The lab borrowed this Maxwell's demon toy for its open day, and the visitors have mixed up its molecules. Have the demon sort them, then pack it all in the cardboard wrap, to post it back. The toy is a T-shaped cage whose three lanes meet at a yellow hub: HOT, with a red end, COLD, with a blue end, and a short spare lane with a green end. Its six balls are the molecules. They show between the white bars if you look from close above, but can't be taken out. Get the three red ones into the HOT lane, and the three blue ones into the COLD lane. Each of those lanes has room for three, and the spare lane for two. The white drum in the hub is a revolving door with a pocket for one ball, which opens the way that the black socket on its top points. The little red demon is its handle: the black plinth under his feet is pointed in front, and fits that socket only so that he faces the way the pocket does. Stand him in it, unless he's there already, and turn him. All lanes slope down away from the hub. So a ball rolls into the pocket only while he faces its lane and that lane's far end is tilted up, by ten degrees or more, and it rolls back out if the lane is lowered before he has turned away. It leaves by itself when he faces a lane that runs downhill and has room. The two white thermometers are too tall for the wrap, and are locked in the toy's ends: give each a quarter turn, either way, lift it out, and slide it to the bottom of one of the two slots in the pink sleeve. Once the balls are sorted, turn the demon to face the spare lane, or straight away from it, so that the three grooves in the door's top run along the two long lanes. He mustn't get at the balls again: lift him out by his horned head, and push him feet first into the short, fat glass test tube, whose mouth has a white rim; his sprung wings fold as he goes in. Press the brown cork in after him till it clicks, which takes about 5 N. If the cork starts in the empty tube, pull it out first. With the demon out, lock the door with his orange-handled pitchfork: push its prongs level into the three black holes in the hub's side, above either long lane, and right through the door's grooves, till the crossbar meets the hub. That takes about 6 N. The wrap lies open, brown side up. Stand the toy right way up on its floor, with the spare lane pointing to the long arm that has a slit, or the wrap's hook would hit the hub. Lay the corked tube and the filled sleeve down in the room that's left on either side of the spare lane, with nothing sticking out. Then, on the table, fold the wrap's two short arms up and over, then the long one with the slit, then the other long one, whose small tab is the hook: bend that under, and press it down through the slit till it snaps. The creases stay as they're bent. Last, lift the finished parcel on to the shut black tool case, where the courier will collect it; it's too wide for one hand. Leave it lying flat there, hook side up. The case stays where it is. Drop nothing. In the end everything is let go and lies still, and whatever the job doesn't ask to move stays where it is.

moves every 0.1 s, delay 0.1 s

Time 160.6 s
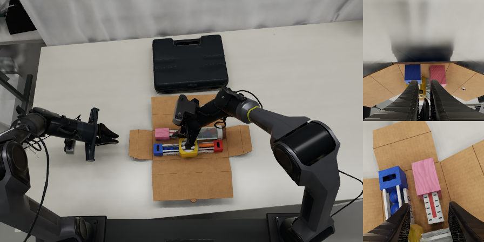C566 R495697331435576497523523594038 L445696323570572502495502600011

R544490495467536498463
R543493495467536498463
R543497494467536497478
R543500495467536497500
